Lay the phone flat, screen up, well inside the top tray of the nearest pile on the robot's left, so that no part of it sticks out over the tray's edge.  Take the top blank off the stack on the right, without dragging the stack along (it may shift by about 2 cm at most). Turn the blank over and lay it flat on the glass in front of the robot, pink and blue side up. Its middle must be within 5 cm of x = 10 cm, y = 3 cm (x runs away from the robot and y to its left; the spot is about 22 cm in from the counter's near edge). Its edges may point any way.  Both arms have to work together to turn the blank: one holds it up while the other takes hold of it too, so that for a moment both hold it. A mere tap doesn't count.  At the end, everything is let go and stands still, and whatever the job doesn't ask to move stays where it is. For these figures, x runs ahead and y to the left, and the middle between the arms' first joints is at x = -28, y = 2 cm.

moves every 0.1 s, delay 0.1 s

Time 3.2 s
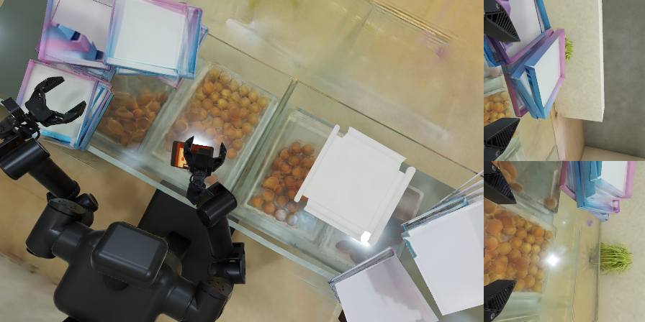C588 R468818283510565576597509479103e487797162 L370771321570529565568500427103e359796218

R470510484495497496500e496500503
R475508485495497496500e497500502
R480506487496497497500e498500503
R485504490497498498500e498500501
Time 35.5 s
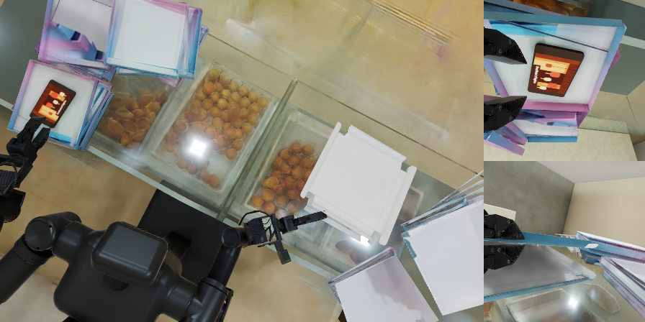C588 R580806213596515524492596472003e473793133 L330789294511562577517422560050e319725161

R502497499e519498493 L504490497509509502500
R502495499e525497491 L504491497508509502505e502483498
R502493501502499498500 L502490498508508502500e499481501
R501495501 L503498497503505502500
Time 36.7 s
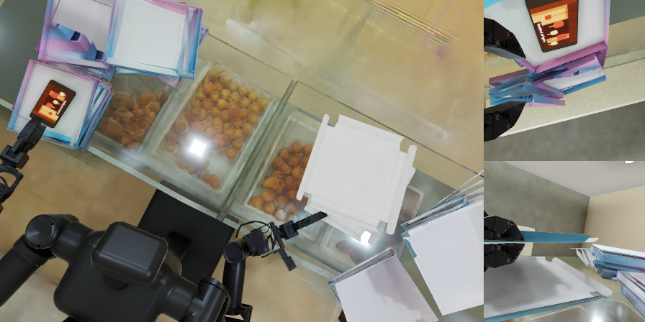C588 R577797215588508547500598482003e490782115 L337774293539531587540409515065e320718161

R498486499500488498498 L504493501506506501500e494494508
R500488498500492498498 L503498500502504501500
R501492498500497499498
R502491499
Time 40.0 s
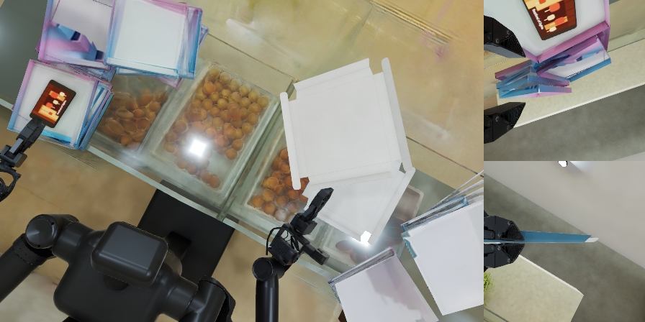C588 R569756245539470587564577498003e521758112 L338772294545526586542409506067e318717163

R448441552497470463498e550455526
R439450547496468463498e546449530
R435458539494467464498e541444534
R433468531493467464498e534440537
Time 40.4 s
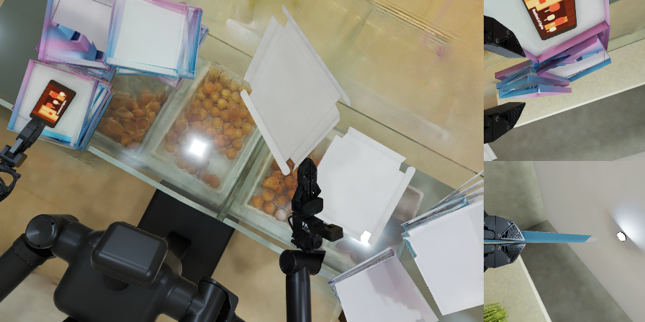C588 R542735264477470592587537534003e540739123 L338772294545526586542409506067e318717163

R435476523492468465498e527438540
R439485515490470466498e518436541
R443492508489471468498e510438542
R453495502488474470498e502439540
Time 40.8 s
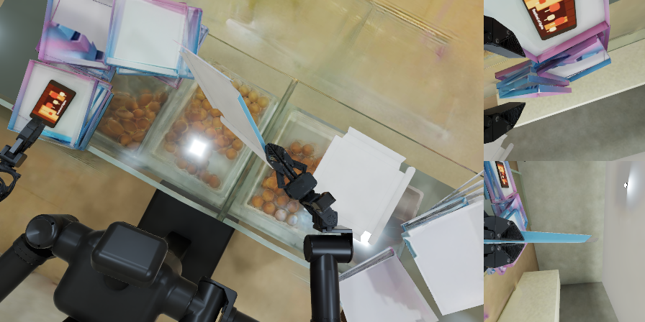C588 R514729269430505571571504570003e548714139 L338772294545526586542409506067e318717163

R460494499489477472498e495443539
R466496496489479475498e489447536
R472496495489482477498e486453533
R477496495490486480498e483460529
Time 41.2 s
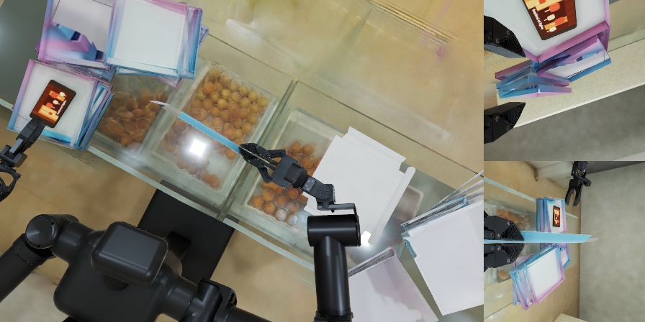C588 R499728267420544541544497590003e545693154 L338772294545526586542409506067e318717163

R481494495491489483498e483467524
R486496496493491486498e485474519
R490496498495494491498e488482514
R496498499497497495498e493490508
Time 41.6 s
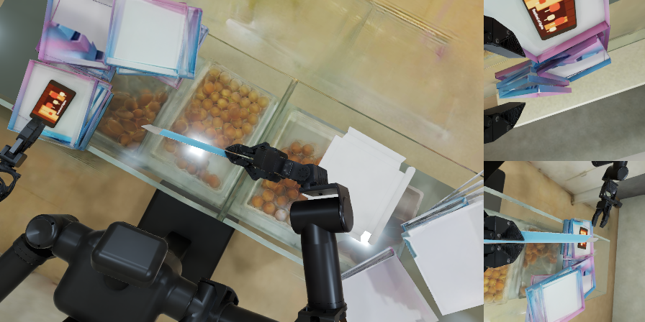C588 R492727264426562524531500595003e540681162 L338772294545526586542409506067e318717163

Re497496503
R502500502
R502501502
R502501501
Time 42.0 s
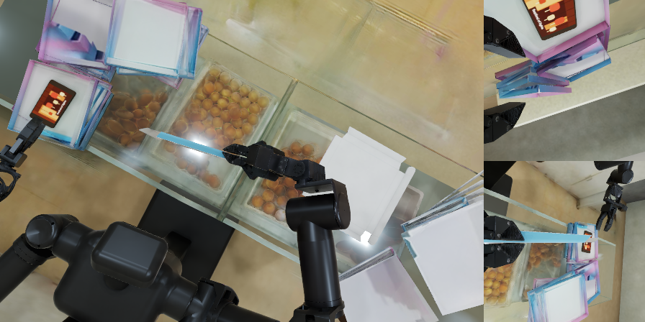C588 R492726264426564523530500595003e539679164 L338772294545526586542409506067e318717163

R502501501
R502501501
R502501501
R502501501
R502501501
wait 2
L502501502501501500500e499503501
L509503508504503500500e494510507
L521503517509507500500e487520516
L535502524513511500500e482529526
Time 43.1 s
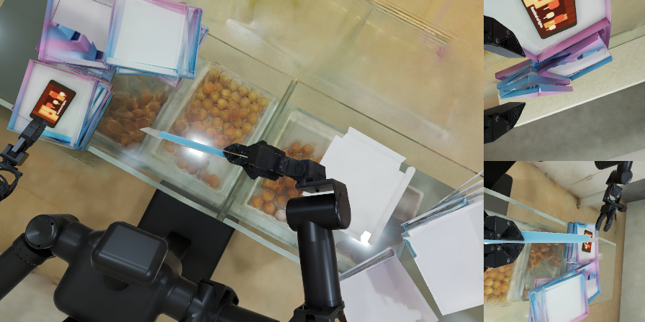C588 R492726264426564523530500595003e539679164 L341774296549522585543410499067e315722167

L548500528516515500500e479536536
L561496529519519501500e479540546
L573489527523523502500e481540555
L584482521527526503500e484538564
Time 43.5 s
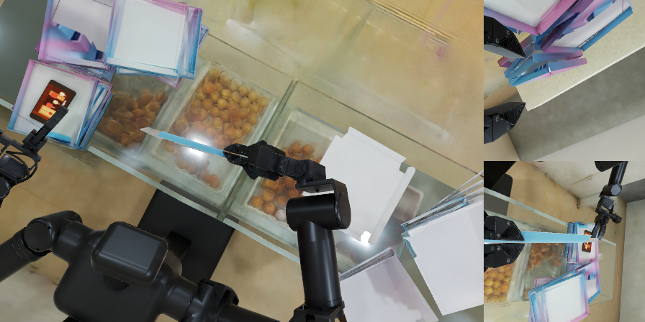C588 R492726264426564523530500595003e539679164 L364773307569503572541416464067e308734184

L590478510530529505500e489532570
L592475496531531506500e495524573
L587475484532532507500e500515573
L578480473533533508500e504506571
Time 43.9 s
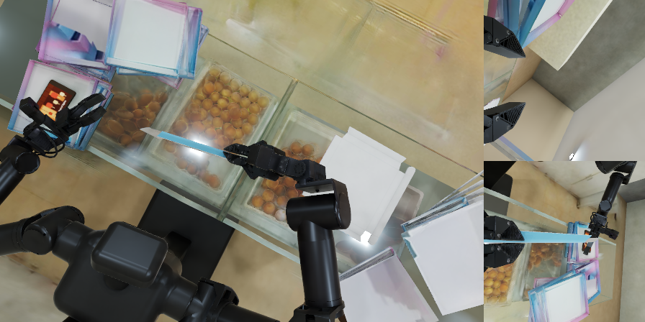C588 R492726264426564523530500595003e539679164 L401766305594488533522447418067e305744211

L564487466532533509500e508497566
L550494463529531510500e510490558
L535500466526527510500e510486548
L522504471521522509500e509485537
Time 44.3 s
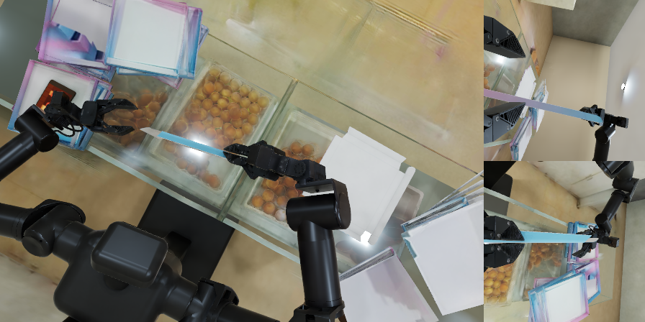C588 R492726264426564523530500595003e539679164 L422764290599499485485487402067e307742233

L512505480515516507500e507487526
L506503489509510504500e505492515
L503500496504504501500e502497507
L501498500
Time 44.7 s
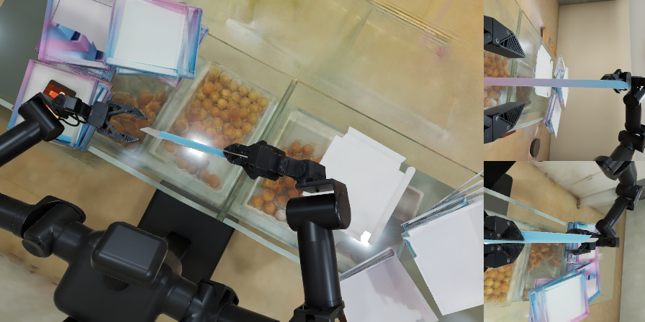C588 R492726264426564523530500595003e539679164 L425766284595509470470499405067e309738242

hold
hold
hold
hold
hold
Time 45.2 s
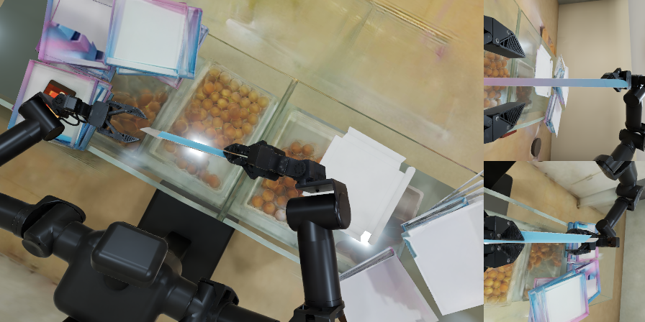C588 R492726264426564523530500595003e539679164 L425766284595509470470500405067e310738242

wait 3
L502500499
L505500498
L509500497
L511501497
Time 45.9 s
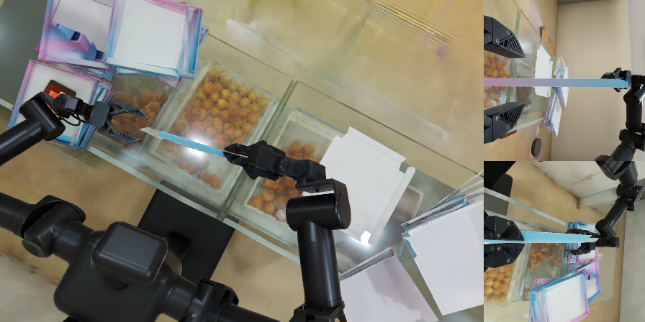C588 R492726264426564523530500595003e539679164 L427766284595509470470500405067e310737244

L512501496500500500493
L513501496500500500493
L508500497500501500495
L507501497500501501494
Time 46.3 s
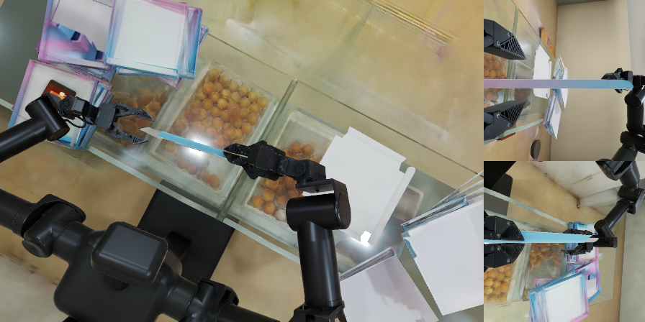C588 R492726264426564523530500595003e539679164 L431766283595508470470500405061e311734248

L509501498500500500495
L508500498
L507502497500500501495
L507501498
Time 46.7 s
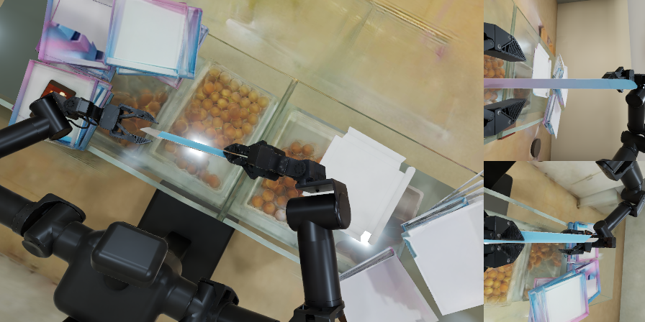C588 R492726264426564523530500595003e539679164 L434767282595509470470500405056e313731251

L507501497
L505501498
L505503498
L505502498
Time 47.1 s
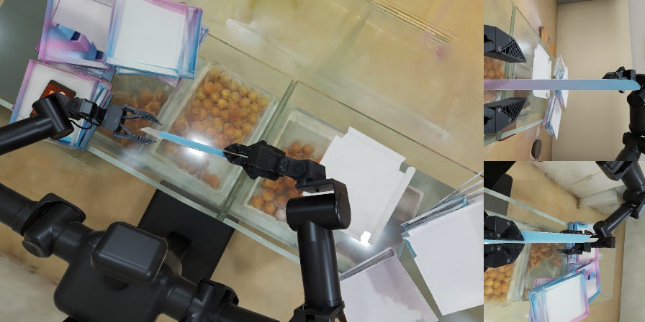C588 R492726264426564523530500595003e539679164 L437766282595508470470501405053e315728254

L505504497
L505503498
L504503498
L504503498499500500493
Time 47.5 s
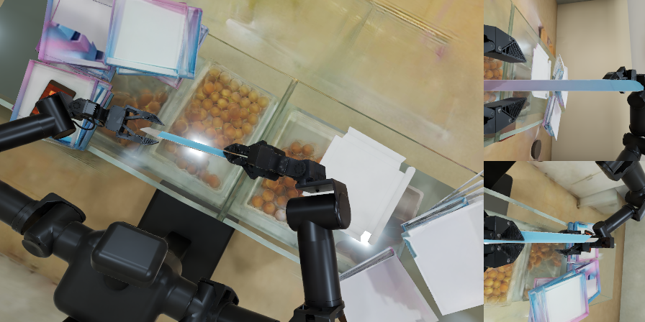C588 R492726264426564523530500595003e539679164 L439767281595509470470501405053e317725257

L504502499499500500493
L504503498499500501494
L504501499
L504501498
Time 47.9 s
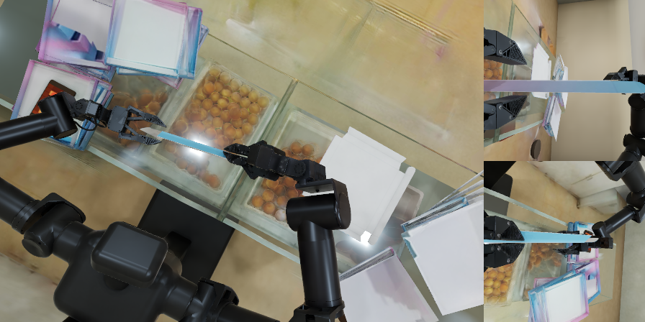C588 R492726264426564523530500595003e539679164 L440767281595509470470500405046e318723259

L504501498
L504501498500500500460
L505501498500500500460
L504501498499500500464
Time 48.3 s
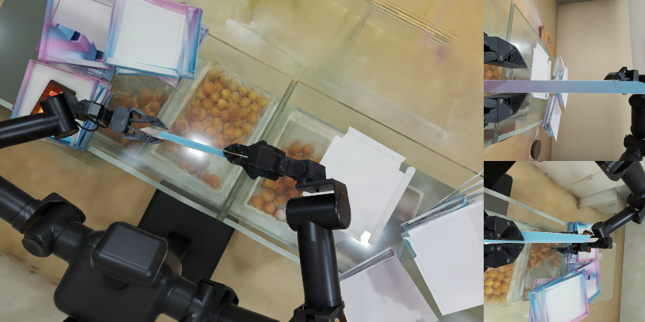C588 R492726264426564523530500595003e539679164 L442767280595509470470501405016e319722260

L502501499499500500483
hold
hold
hold
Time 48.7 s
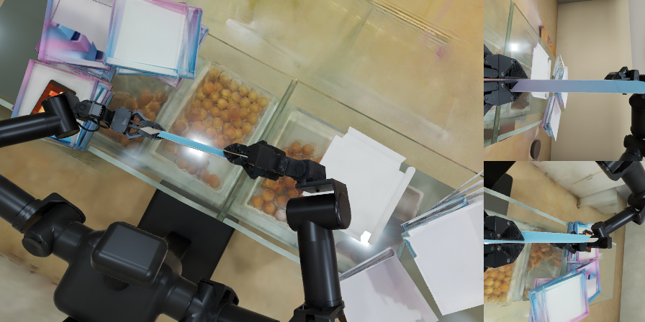C588 R492726264427564523530500595003e539680163 L442767280595509470470500405003e321722262

R499500498501500499498 L501501500503500499497
R498500496502500499498 L501500500505501498497
R497501492504501499498 L500500499509502497497
R497502489506501498498 L500500498513502496497
R496501487507501498498 L500500497511502497497
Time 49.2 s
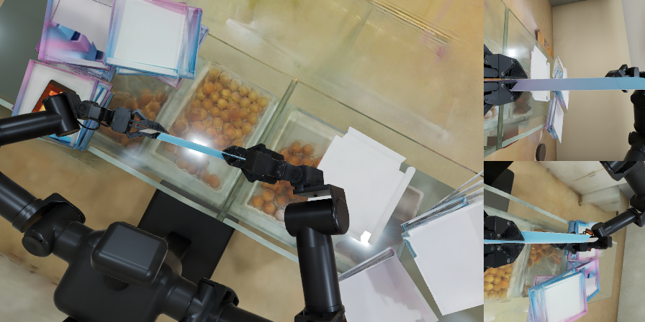C588 R491727262428564527530494595003e540681158 L442768281595508471470514406004e322722263

R496501486508501498498 L500500497508501498496
R496501487508501498498 L501499497504501499496
R496500488507501498498 L500499498
R497500491505500499498
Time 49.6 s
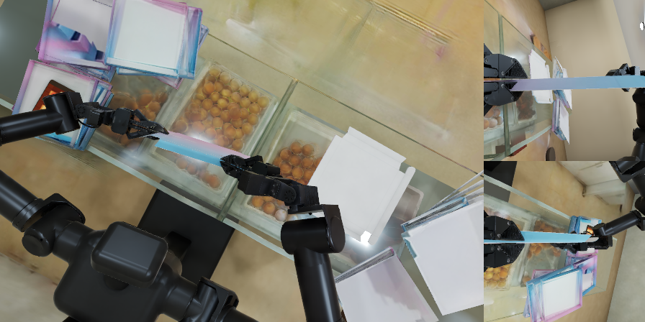C588 R489727257431563535531482593003e542686150 L442768280595509471469520407003e322722264

R498500494504500499498
R499500497502500500514
R499499498500500500507
hold
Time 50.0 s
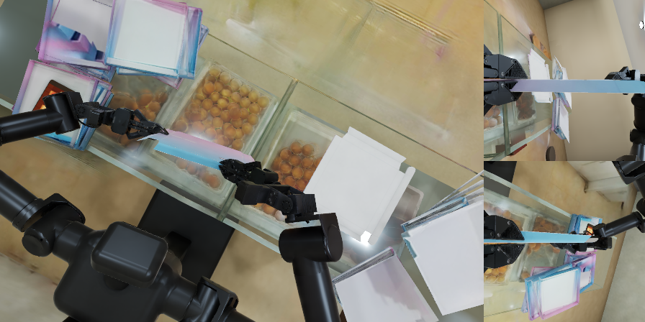C588 R489727255431563537531479593009e543688146 L442767280595509470469521407003e323722264

hold
hold
hold
R501499499500500500513 L500501499502499500497
R502498498500500500513 L500503497503497500497
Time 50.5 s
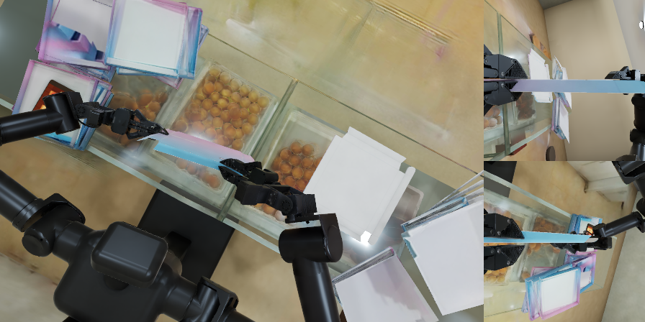C588 R489727255431563537531480593011e543688146 L442768279595509470469522407003e321723263

R505495498501500500522 L499505496506494500497
R508493497501500500516 L497507495508493499497
R511491496500501500521 L497505495509492499497
R512491496500501500515 L498507494509491500497
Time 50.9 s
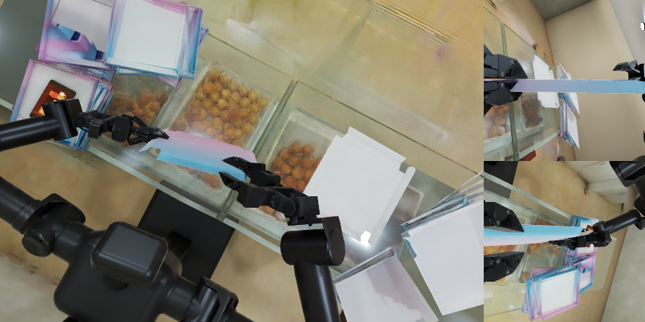C588 R491725253431563536531480593035e543689144 L442773276597514479476532408003e316728255

R512490497501501500520 L498502495510490498497
R512491497501501500514 L498503495510490498497
R512493497501500500513 L498503496509490498497
R513495497501500500508 L497507493509490498497
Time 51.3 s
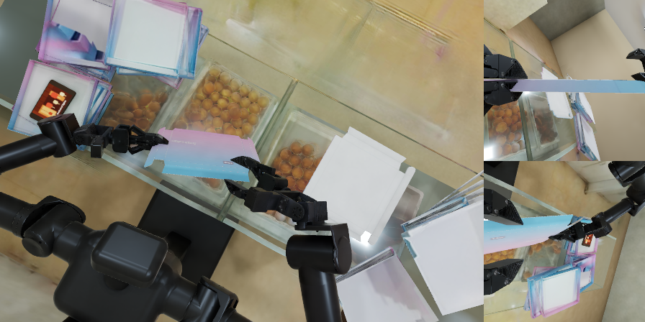C588 R495722251431563536530480593055e543690143 L441775273599515494487546412003e309739240

R514497497 L497508492509490499497
R515497498 L497509492508491500497
R515498498 L497509492509491499497
R515499498 L497510492509491499497
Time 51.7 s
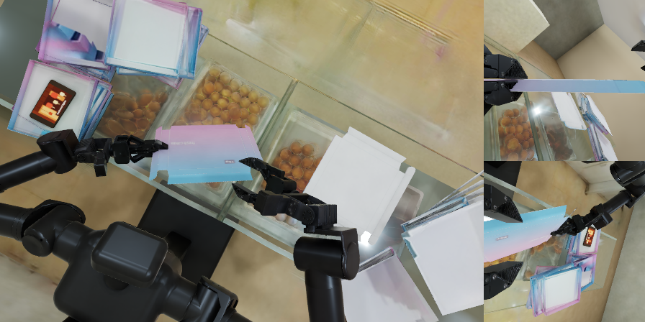C588 R500721250431563536530479593059e544692141 L440779270599514509499560420003e306744227

R515499498 L497510491508491500497
R515498498 L497510491508491500497
R515498498 L497511493508493500497
R516499498 L498512495508495501497
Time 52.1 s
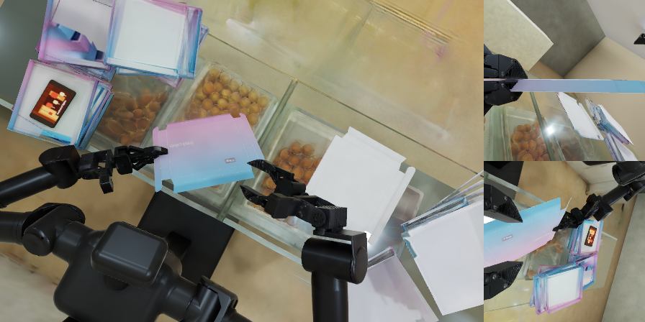C588 R506720249431563536530479593059e544694141 L439783266597513522507570429003e305747219

R516499497 L499513498509498502497
R515499497 L500513499509500502497
R515499498 L500514502510501503497
R515499498 L500513502511501503497
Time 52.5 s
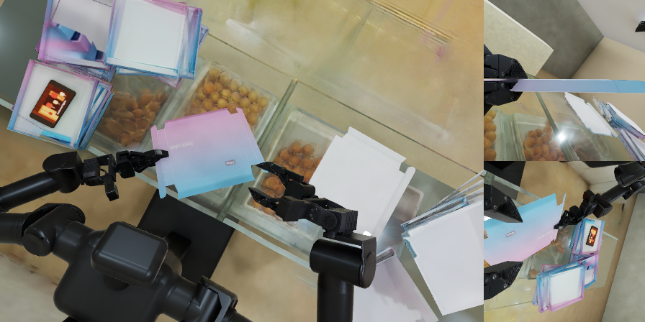C588 R511720247431563536530479593059e545695140 L439789265596513524504580440003e306749217

R515500498 L500513502511501503497
R514501498 L501514502510501503497
R510501499 L501513502510501503497
R507501499 L501513502510501502497
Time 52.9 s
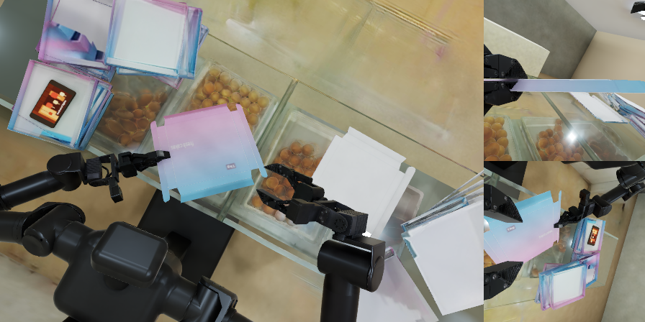C588 R516720246431563537530479593059e545696140 L439795265596514524499589453003e307751219

R505501499 L500513502509501502497
R503501500 L500513503509501503497
R502501501 L501513503509501502497
R502501501 L501513503508501502497
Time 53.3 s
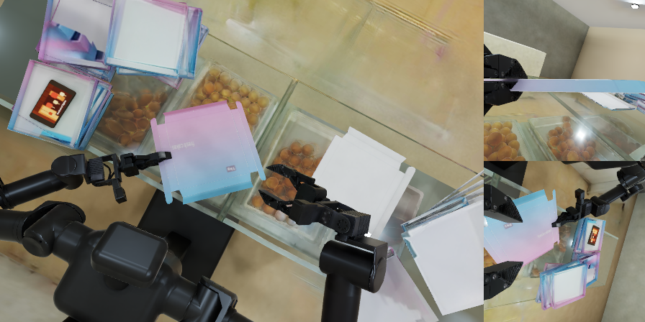C588 R517720246431563537530479593059e545697140 L439801265596515524494594466003e308753220

L501513503508501502497
L501512503509501501497
L501513503509500502497
L501512503508500502497
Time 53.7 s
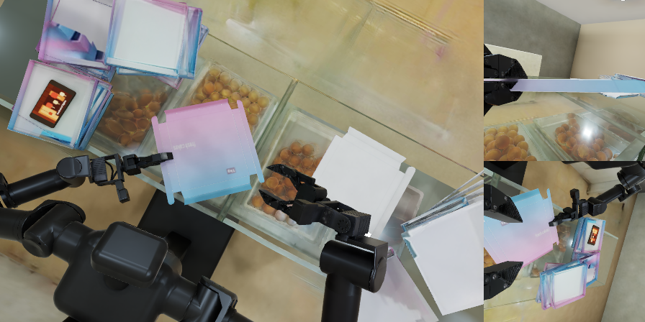C588 R517720246431563537531479593059e545697140 L439807265596516524490597478003e309756220

L501511502507500501497
L500512503508500502497
L501513502508501502497
L501512502507501501497
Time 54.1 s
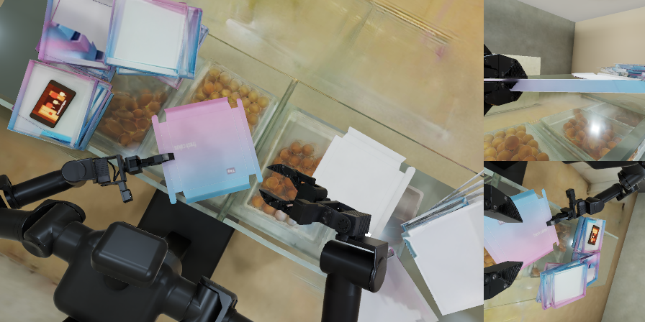C588 R517720246431563537531479593059e545697140 L439813265596516524486598490003e311759219

L501510503506500501497
L501509503504500500497
L501507502
L501506502
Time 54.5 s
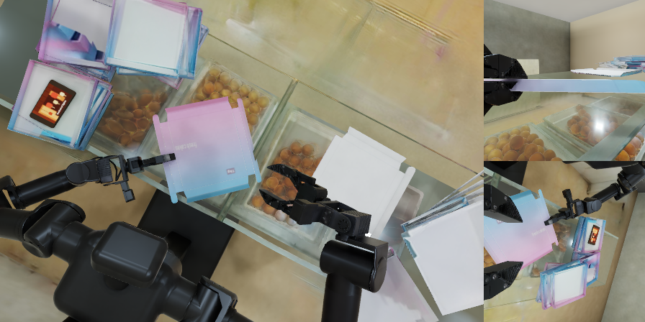C588 R517720246431563537531479593059e545697140 L439817266596516524485599495003e312761219

L501504502501500500508
L501503502500500501500
L500503501499499505514
L500504500498499508500
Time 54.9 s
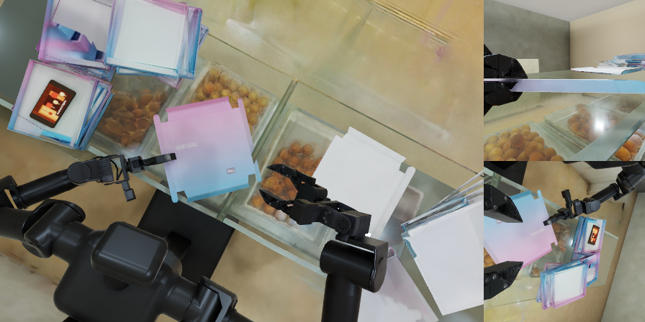C588 R517720246431563537531479593059e545697140 L439820266595520524481598495006e312761220

L500502499497500510505
L499503500497500512500
L499502500498501513504
L499503499497501513505
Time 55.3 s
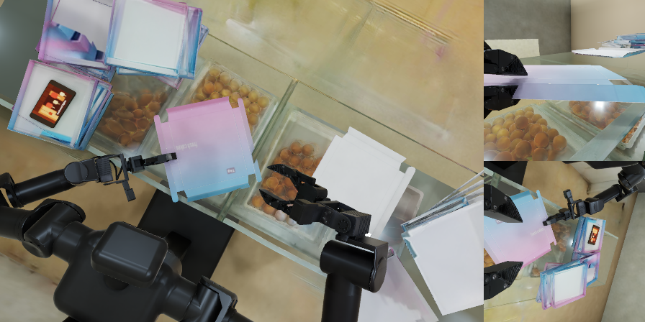C588 R517720246431563537531479593059e545697140 L439822266590538523464593490014e311758222

L500502500497500512510
L500501500497500512508
L501500501498500512512
L501500503498500512509
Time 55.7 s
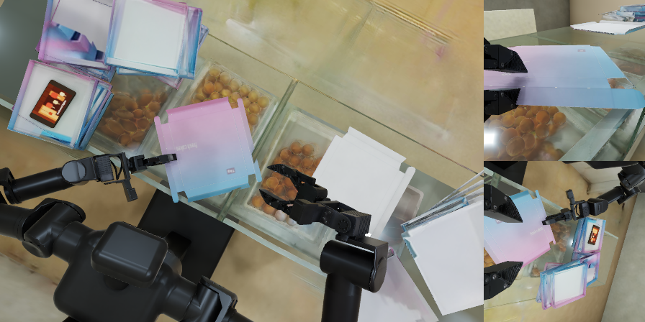C588 R517720246431563537531479593059e545697140 L437824265580556520446583486025e310757225

L501500501497500512511
L501499502498500511508
L500498502499500507507
L499497502500500504500
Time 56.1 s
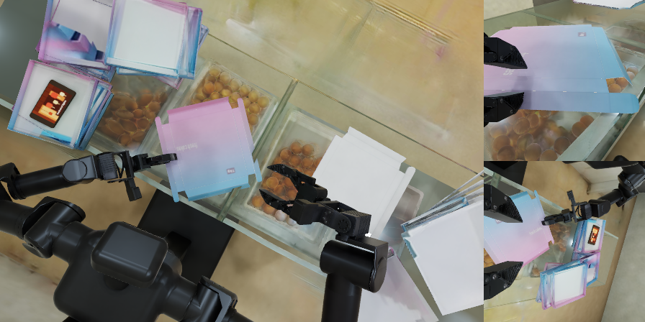C588 R517720246431563537531479593059e545697140 L437825265570569518433572482036e312757228

L495499500
L493499499
L490501498
L489501497
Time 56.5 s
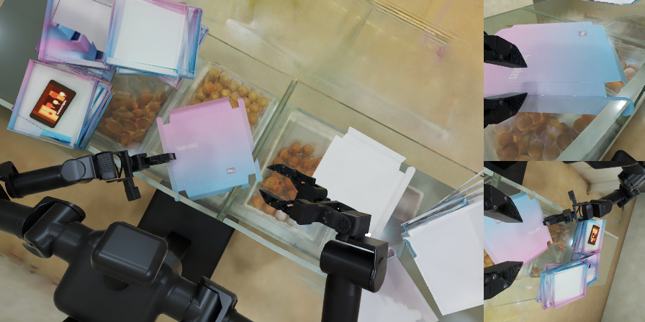C588 R517720246431563537531479593059e545697140 L434825265569570518432571483038e311755229

L490499497
L491497497
L494494497
L496493498
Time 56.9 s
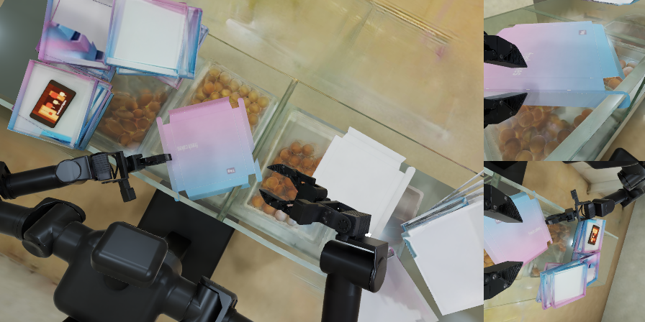C588 R517720246431563537531479593059e545697140 L431823264569570518432571483038e308750229

L496493499
L496495499
L497496498
L498496499
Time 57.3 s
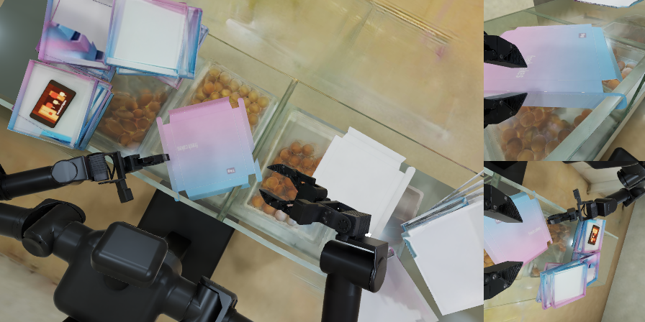C588 R517720246431563537531479593059e545697140 L430820264569570518432571483038e307748228

L498495499
L498496500
L498496499
L498496500
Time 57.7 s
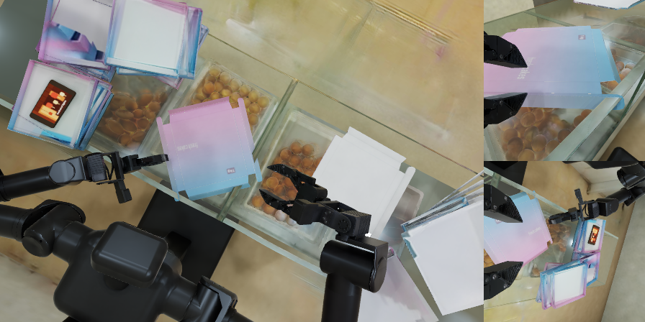C588 R517720246431563537531479593059e545697140 L429818263569570518432571483038e307747226

L498496500
L498497500
L498497499
L498496499
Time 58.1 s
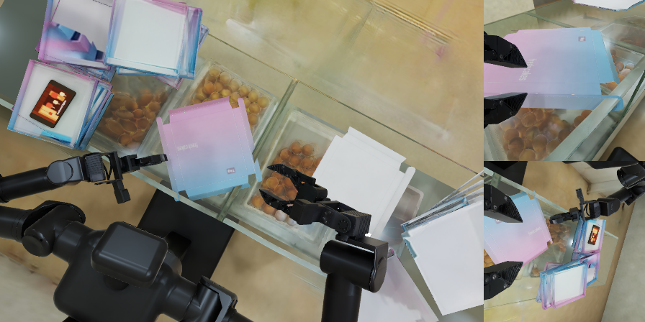C588 R517720246431563537531479593059e545697140 L428817263569570518432571483038e306747225

L498496500
L498497500
L498497500
L499498500
